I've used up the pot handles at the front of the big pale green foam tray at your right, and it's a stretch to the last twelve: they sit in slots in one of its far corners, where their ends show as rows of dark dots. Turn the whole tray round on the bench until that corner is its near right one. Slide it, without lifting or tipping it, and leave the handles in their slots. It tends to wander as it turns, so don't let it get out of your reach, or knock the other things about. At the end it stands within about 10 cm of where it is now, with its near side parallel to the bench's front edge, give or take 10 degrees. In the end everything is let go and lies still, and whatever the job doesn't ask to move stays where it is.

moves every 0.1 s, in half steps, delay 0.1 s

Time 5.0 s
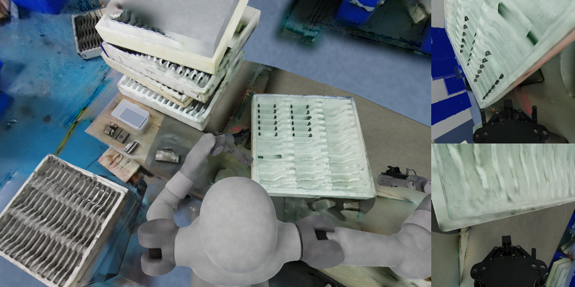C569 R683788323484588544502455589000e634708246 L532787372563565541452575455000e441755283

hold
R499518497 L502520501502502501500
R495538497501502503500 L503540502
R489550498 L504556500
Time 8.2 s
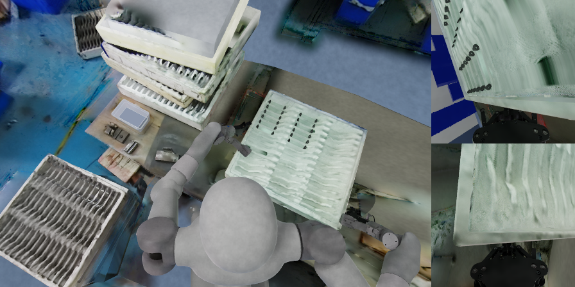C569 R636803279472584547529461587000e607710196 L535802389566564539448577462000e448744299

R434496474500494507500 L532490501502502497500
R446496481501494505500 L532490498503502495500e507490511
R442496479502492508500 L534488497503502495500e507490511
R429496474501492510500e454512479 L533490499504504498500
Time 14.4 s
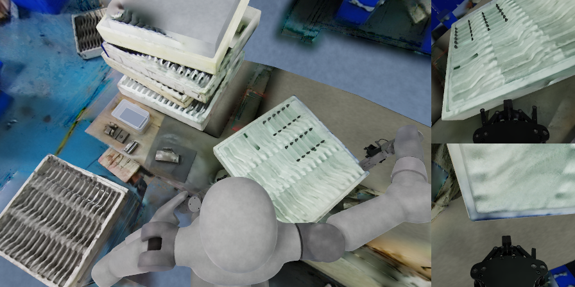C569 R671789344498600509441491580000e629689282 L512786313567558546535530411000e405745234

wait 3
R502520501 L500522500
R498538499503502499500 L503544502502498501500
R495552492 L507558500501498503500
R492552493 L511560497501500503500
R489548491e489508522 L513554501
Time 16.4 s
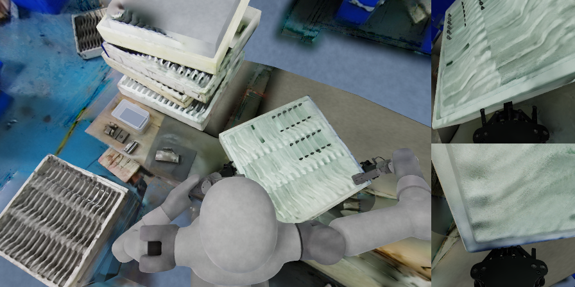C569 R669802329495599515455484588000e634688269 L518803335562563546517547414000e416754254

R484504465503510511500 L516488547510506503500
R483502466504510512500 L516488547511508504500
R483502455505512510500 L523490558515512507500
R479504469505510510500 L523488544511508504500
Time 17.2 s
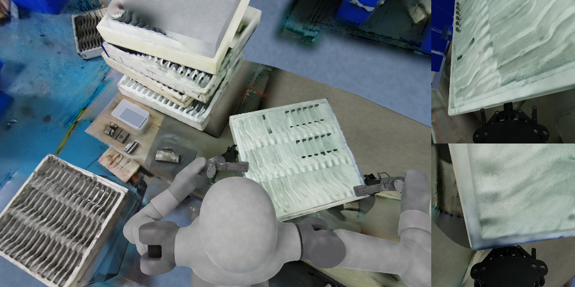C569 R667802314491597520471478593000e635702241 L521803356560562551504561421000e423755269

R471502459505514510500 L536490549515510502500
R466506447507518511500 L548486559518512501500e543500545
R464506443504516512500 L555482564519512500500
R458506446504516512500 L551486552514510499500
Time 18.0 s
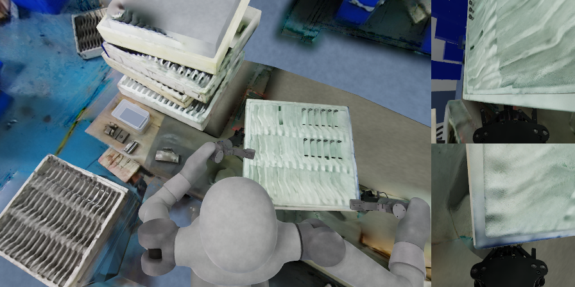C569 R657803296484593532497467594000e624710215 L531801381562553558494577436000e438753285

R451500457509516512500 L559488542510510499500
R449500457509514512500 L562486540510510499500
R448502459508512514500 L564488536512510500500
R454500468507510511500 L559488526510510499500
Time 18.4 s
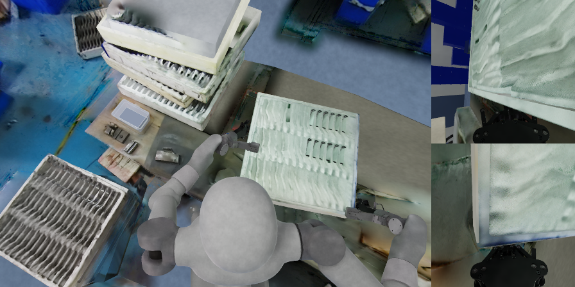C569 R649803287482590539510462592000e616712204 L538801392564549559491581442000e447750293

R461498479507508509500e459518468 L553490513505508499500
R490498485504504505500e478518487 L518490509503500502500
R521496489 L491488507504494505500
R534470495 L477466503505490508500
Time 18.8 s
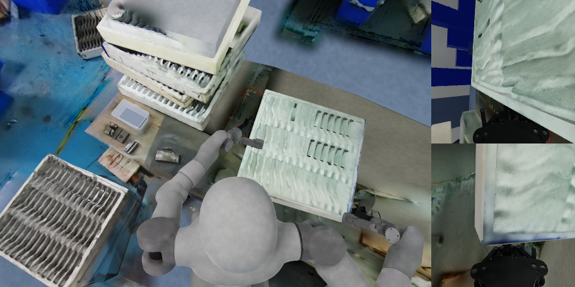C569 R646803282479588543516460590000e611713199 L542800397563547561490584446000e453747296

R533446503 L470454496504486509500
R524426522 L480432474505486508500e449504488
R516416540e516486512 L487422455503488507500e449502488
R509448528e508500510 L497452466502496504500
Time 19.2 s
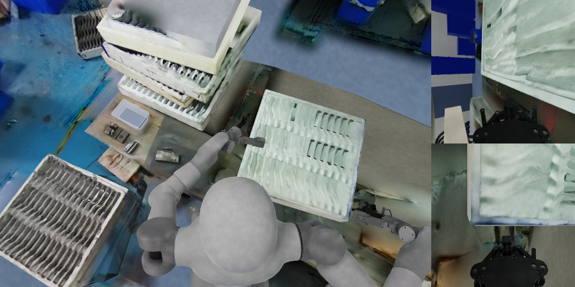C569 R651792285479588543517460590000e613709200 L537789394553549569491584447000e446748294

R501482514 L504484486
R495498504 L502504492
R494500506 L505502491
R496500502 L504504493
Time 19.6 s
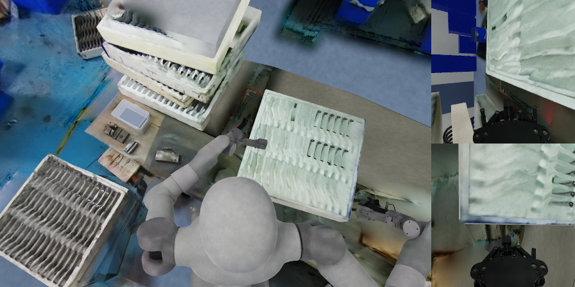C569 R651787288479588543516459590000e614709201 L537784391552549570491585448000e443748293

L503502495
L504502498
L504502498
L502502497
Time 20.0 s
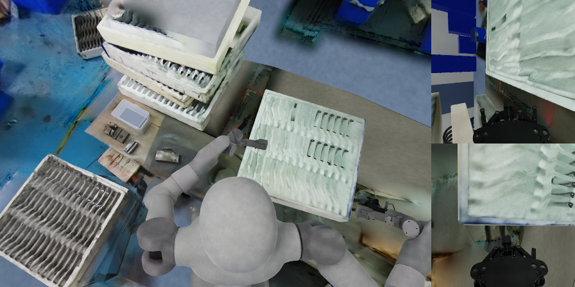C569 R651787288479588543516459590000e614709201 L537784391552549570491585448000e443749293

hold
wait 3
R502500501501500503500 L496502495500508504500
R503500502 L492502490499516509500
R507502504501502505500 L484498488500524512500
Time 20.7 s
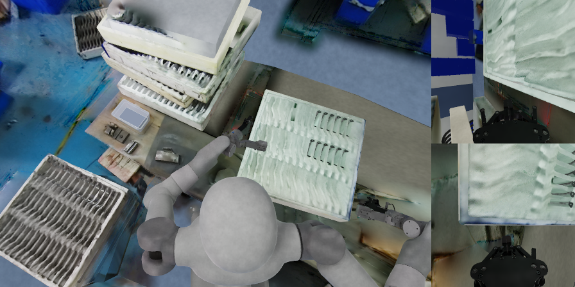C569 R651787288479588543517459590000e614709201 L538785390553550568488584447000e442748293

R506502506503504507500 L483496485500530512500
R509502505503504507500 L477498484501534514500
R509500508504504509500 L478498482500536516500
R509502508504504509500 L479498485500534516500
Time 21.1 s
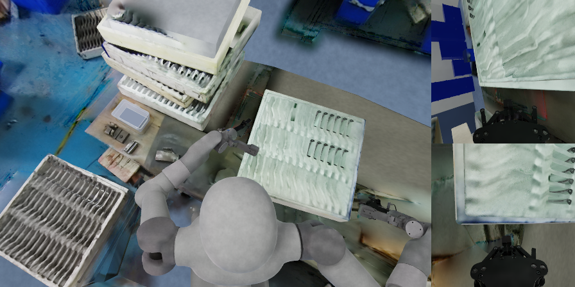C569 R652788289476586546521459589000e615710203 L534786385563557553466581452000e434743297

R509502508503504507500 L479496488501530514500
R507502504 L482498491500524512500
R504500505502502504500 L485498493500518507500
L493496500501508503500
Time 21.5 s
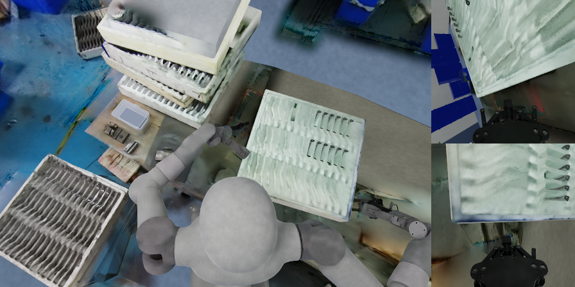C569 R654788290474584548525458587000e617710205 L531787381567563539450577461000e431738300

L495498504
hold
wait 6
R500520500 L500518500
R498540503 L502536497
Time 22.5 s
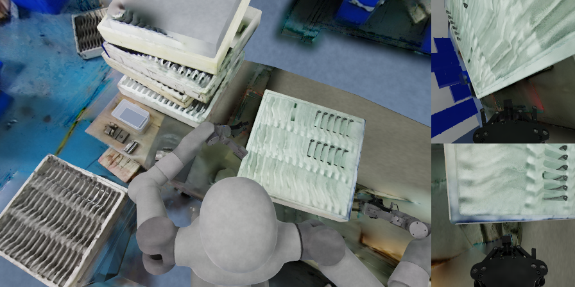C569 R654789290473583548526458587000e617711205 L530787381567564538448577462000e430737301

R495550509 L503552490497502501500
R494550510 L504556489
R490544513 L506550490
R487538513 L513544487
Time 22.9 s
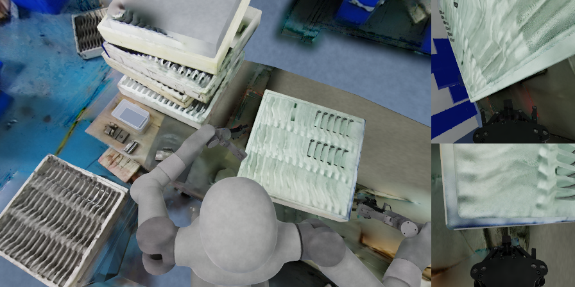C569 R653799291473584548526458587000e617715207 L530796381567564537448577462000e433739300

R482520515 L520526486
R478506513 L523510486
R474500501 L519502492
R472502488 L513502498
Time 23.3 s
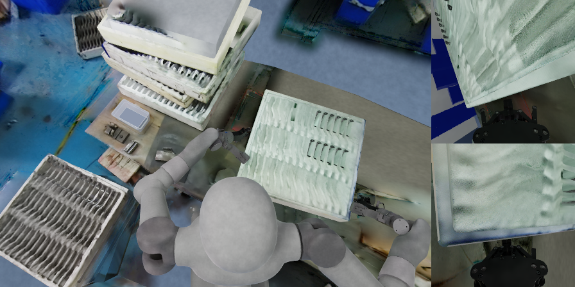C569 R649802293473583548526458587000e616717207 L534800379568564537448577462000e435740300

R460502474499502502500 L509504508
R445502464499500506500 L508502514501502498500
R438502456499500506500 L510496518
R434502455499502506500 L517494515
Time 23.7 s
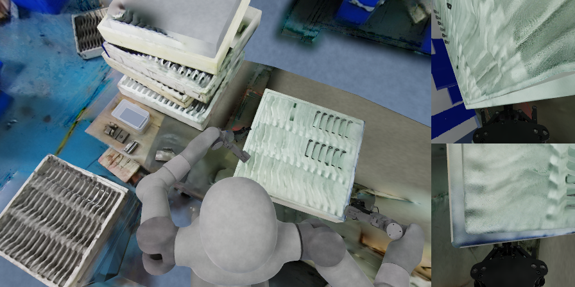C569 R642802288473583548527459587000e611716202 L534801381567564537448576462000e437740301

R451502473 L520492505
R450500475499496506500 L526490504503502495500
R438500467498492508500 L528488508503502495500
R449500476499494506500 L528488500
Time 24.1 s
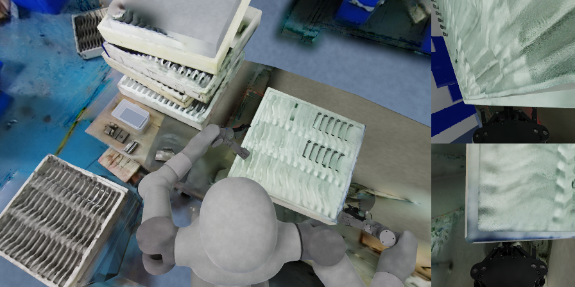C569 R633803282471583547529461587000e605715196 L534801386566564539449577462000e440739302

R444500476498494508500 L529488499502504497500
R432500469499492509500e461506476 L530488504502502497500
R446500477500494507500e464516483 L531488500
R447498484502496508500 L533488499503502495500
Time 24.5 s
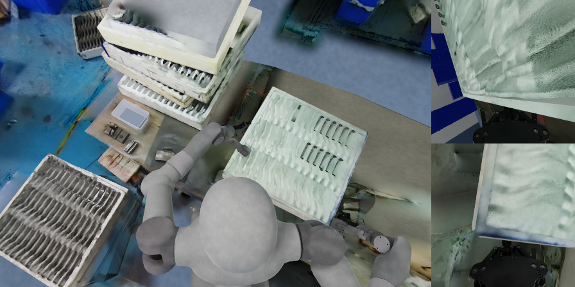C569 R623803275466583544527464589000e600714191 L534801389565564541449577462000e442738303

R433494483502494508500 L533490503503500495500
R445496486502494508500 L533490496503502495500
R444496485499494509500e468506488 L535490496502506497500
R431496482499496509500e459506482 L537490501502508497500
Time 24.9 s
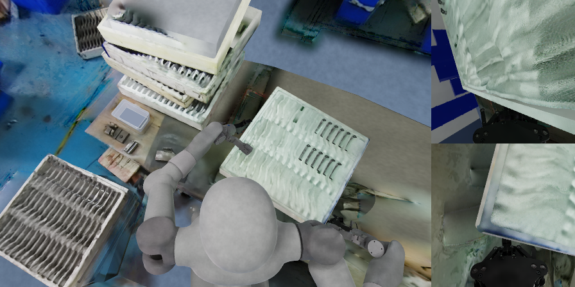C569 R615803271461582542526466591000e594713188 L535800392565562544450578462000e445738304

R445494495502498508500 L534492495499508497500
R444494492500498507500 L535492493499508497500
R430494488499496509500 L538492495501508498500
R443494494499496509500 L537492489501508498500
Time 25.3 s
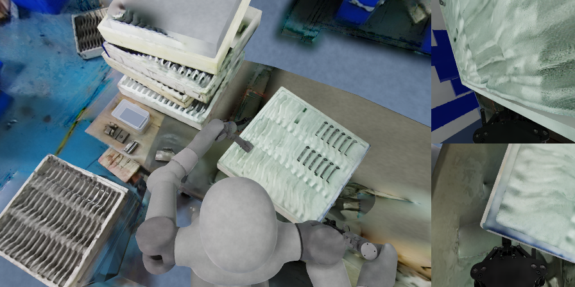C569 R605803267458582539526469592000e589713186 L537800395565562544450578463000e448736306

R442494495499498509500 L538492490499510497500
R429494490500498512500e463498487 L541494494501510498500
R443494494501498510500e468502490 L539494489501510498500
R445494497502502508500 L539494489500512496500
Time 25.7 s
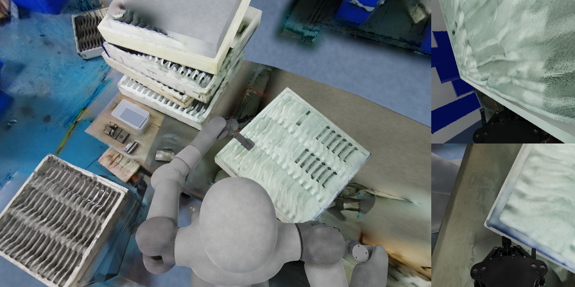C569 R594803263453580536526474593000e583712184 L539799398565563544448578465000e453734308

R429492497501502510500 L541494494500514496500
R442492500501502510500 L537494489501512498500
R458492503500502507500 L535494488501512498500
R456492506500504507500 L535496488500514496500
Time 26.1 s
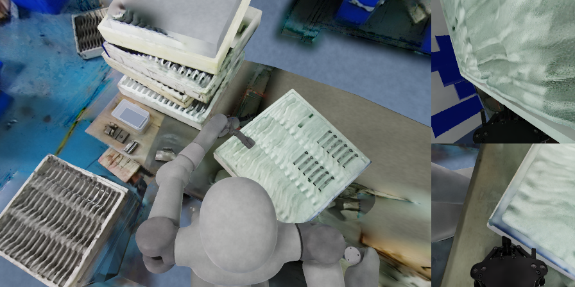C569 R585803261450579535528477593000e578711182 L541799400567562542447579468000e458732309

R474492489501502505500 L521496501503506499500
R503492476 L505494515507496504500
R523470477 L491472518509490505500
R529448483 L478454513510486506500
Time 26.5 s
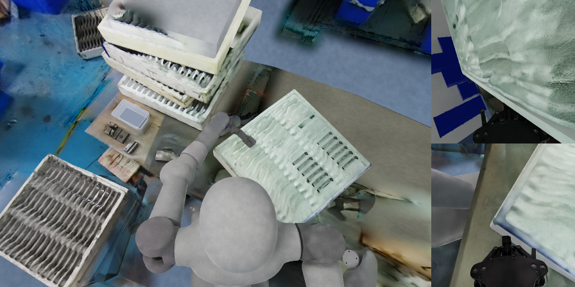C569 R582801258447577536529477593000e577708181 L542797402566561544446579471000e459730310

R533426503 L468436490510486503500
R537416520 L469426467509486505500e400506488
R525450513 L481454477505492503500e439496496
R509488501e500498500 L499486486
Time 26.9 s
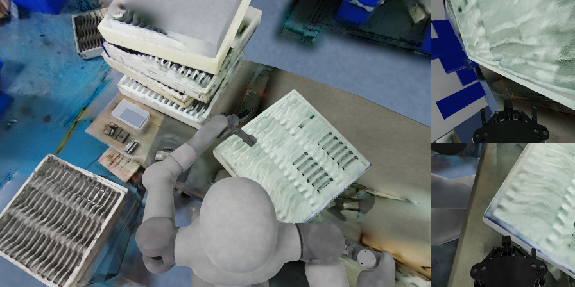C569 R589787260448577537530476592000e581699180 L536785401558561554446579470000e444732309

R498500503e491508499 L502500492
R498498511 L502500492
R501498505 L501502494
L500504496
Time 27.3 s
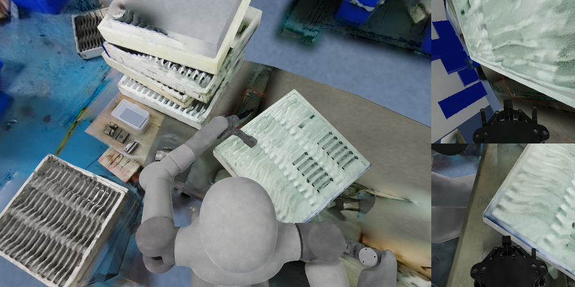C569 R589786261448577536529477593000e581698181 L536784399558560555446579471000e442732308

L499506497
L499504497
hold
hold
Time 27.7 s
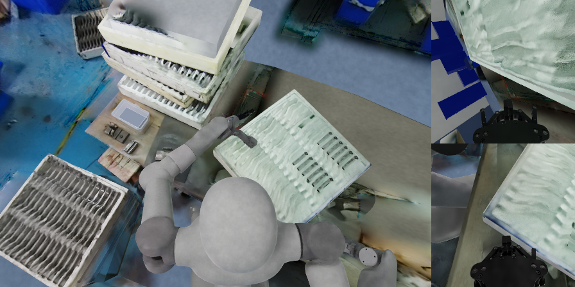C569 R589786261448577536529477593000e582699181 L536784399558561555446579470000e442732308

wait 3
R515498518500496496500 L495496485496496495500
R530494535501492491500 L493490470491492492500
R549490555501486487500 L487486452487488487500
R560490567500482484500e577534535 L486480442484486484500
R571492580501480479500e590534548 L480486432481484481500
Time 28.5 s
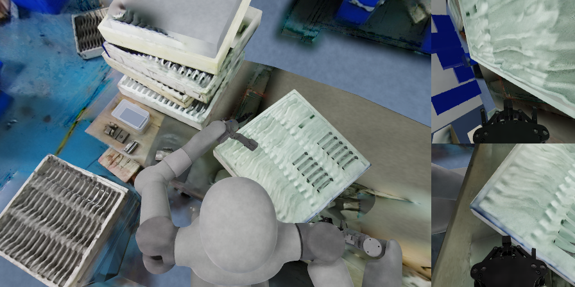C569 R596785269451581532522475594000e591701184 L534782392558561554453579461000e436735304

R577494589502480478500 L479488427479482480500
R578498587500478477500 L479494422479482480500
R578498587500478477500 L479496422479484480500
R579498590502478478500 L479500422479484480500
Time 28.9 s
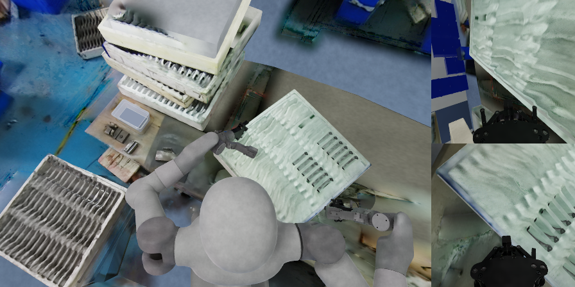C569 R612784286461588526505473596000e609706196 L530780377559561553471577444000e427741295

R579500590502478478500e584484593 L478500424479482480500e470536433
R577500589500478477500e578476596 L479500422479482480500e474536431
R578502584497476477500 L479502419479482480500
R578500587499478478500 L479500422479480480500
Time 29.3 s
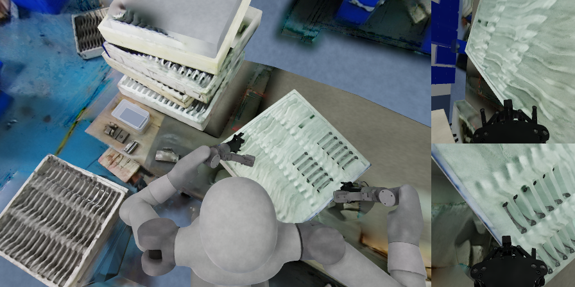C569 R629784304472593522486473595000e625704214 L525780361561561551489570430000e420747282

R580500588500478477500 L478500424479482480500
R577500589500478477500 L478500424479482480500
R577500589500480477500 L475502424479480480500
R578502587498480476500 L479506422479482480500
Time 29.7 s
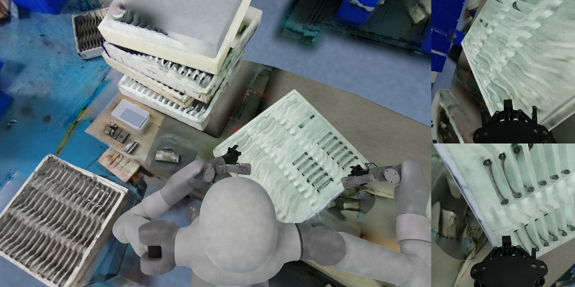C569 R645784321484597519468477592000e634699235 L520780345562560551509559420000e415750267

R579506585497478477500 L478512424478482482500
R578512584497478477500 L477518426478482482500
R580516581497480475500 L477520426479480480500e490496396
R573518572496482476500 L480522429480482483500e494492401
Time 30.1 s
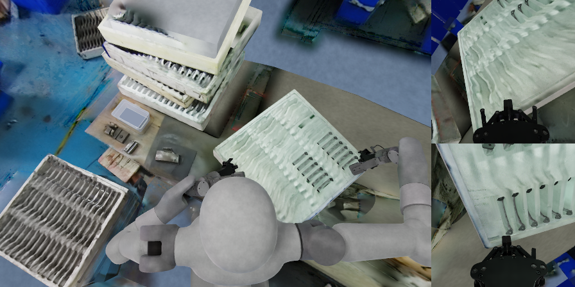C569 R661785340497598519451482586000e636691259 L516782330564559550528544414000e411751250

R567518564496482479500 L482522433480484483500
R554518546496486484500e464492602 L483518450485488486500
R541516532494490487500e463500585 L486516461489490491500
R528506515495494490500 L492506481495494497500
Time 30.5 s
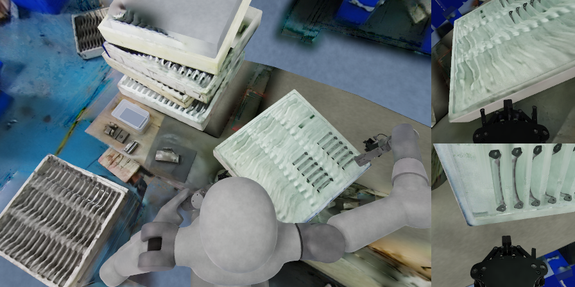C569 R673788353506598519441488580000e630688279 L513786318565558550540529413000e410749234

R508506502 L499502495
R504504493 L500498504
R503502495
R503502495
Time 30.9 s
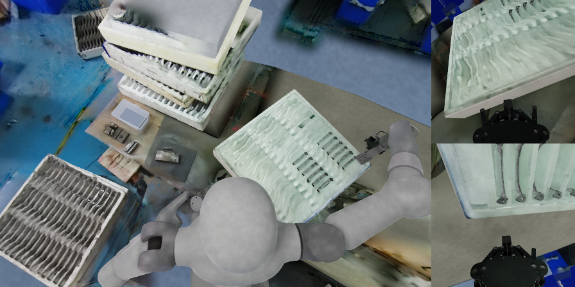C569 R675788355509598518439491579000e628689285 L512787316564558550542527413000e409748232

R503502495
R503502495
R502500497
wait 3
R505518503 L500522500
R504536505501500498500 L504544500
R496552502500498496500 L509558501498500499500
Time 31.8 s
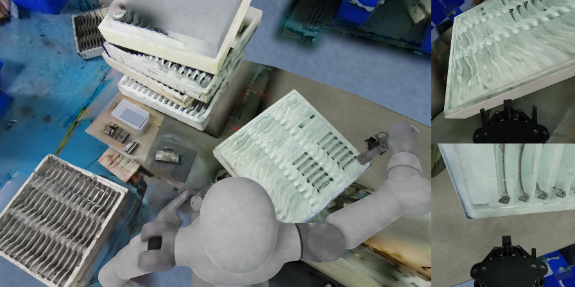C569 R676791355509598518440491579000e627690286 L512789317564558550542528414000e410748232

R490554501500498496500 L512560500
R484548495 L512552503
R481540493 L516544505
R477522491 L522524511
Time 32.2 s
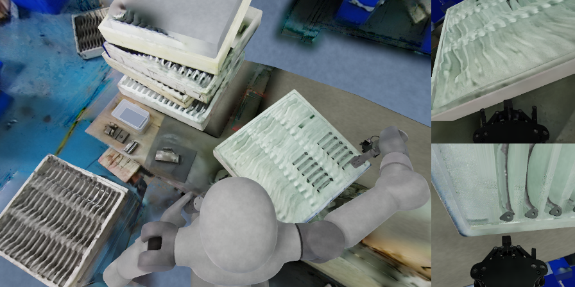C569 R675800354512598518439492579000e626693288 L514801317565558549542527413000e413751232

R476508490 L524508514
R482498487501502503500 L514500523503504502500
R491498480500506507500 L504500528504508505500
R495498466500510512500 L496500549508512510500
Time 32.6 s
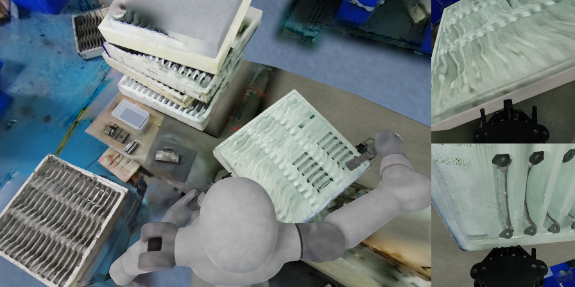C569 R671802352510598518440492579000e627691286 L518803321565558549540528413000e417754236

R492500455498514515500 L496498565512516514500
R486504445497514521500 L493494578515518514500
R481504446497514524500 L496490580516518512500
R489504461498510515500 L503494588518522513500e513510580
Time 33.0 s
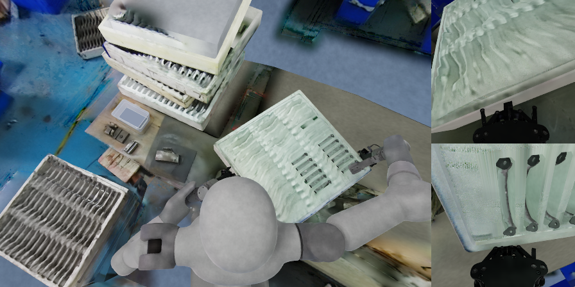C569 R670802343502599517449487585000e630690281 L516803327564561547534533412000e416755244

R484504460499508513500e507490481 L513490618524528519500e524512608
R477504453499510518500e509488473 L503474635527514517500
R478502466499508513500 L514490550512510507500
R478502463503510511500 L514490546510510506500
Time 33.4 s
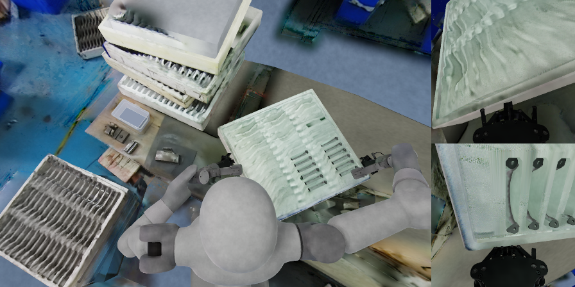C569 R669802335495599516457483589000e632689275 L515804346562563546518546413000e419756259

R474502454504512512500 L514492558514512508500
R477502465504508512500e514500450 L514490546511510504500
R476500467505510510500 L520490545511510504500
R472498457505512510500 L522492557515512507500
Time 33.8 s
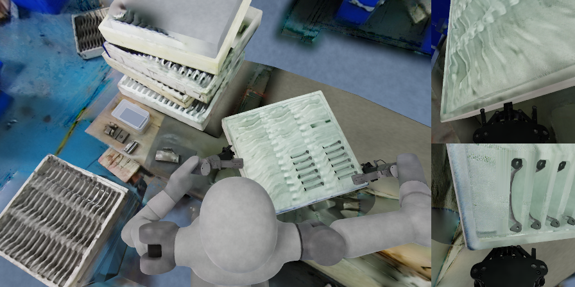C569 R668802326492598518465480592000e635690264 L516803356562563547510553416000e422755267

R470500473507510511500 L521490543511508504500
R466498482509512512500 L525490541512506503500
R465496465507514511500 L533494550516510505500
R461500456511518513500 L541492553517512503500
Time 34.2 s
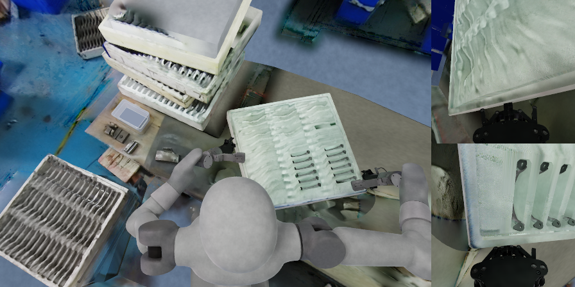C569 R665802318490597520474478594000e636699245 L518803367560562550504561421000e426754275

R460502450511518513500 L546488548518512501500
R459504447508516514500 L550490542518512501500
R459504445508516514500 L553490539516512500500
R457504448508516514500 L555490536514512499500
